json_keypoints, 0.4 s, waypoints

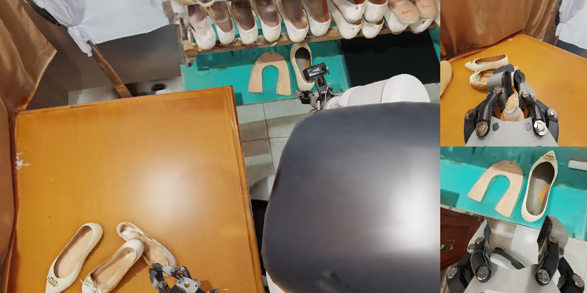R 64 -525 -26, 48 -60 -64, -79 -61 -1, 84. L 344 160 196, 95 -31 -9, -31 -95 0, 0. Camera 218 31 1030, 7 -24 -97, -96 -28 0
{"right": {"points": [6.5, -452.8, 51.0, 104.7, -493.3, -25.2, 22.5, -556.7, -26.7]}, "left": {"points": [230.3, 197.6, 206.6, 340.8, 151.0, 196.1, 347.0, 170.0, 196.1]}}

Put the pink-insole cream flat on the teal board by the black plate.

{"right": {"points": [27.3, -419.9, 117.3, 131.6, -411.7, 38.3, 86.1, -506.7, 38.7]}, "left": {"points": [230.3, 197.7, 206.9, 340.8, 151.1, 196.2, 347.0, 170.1, 196.2]}}
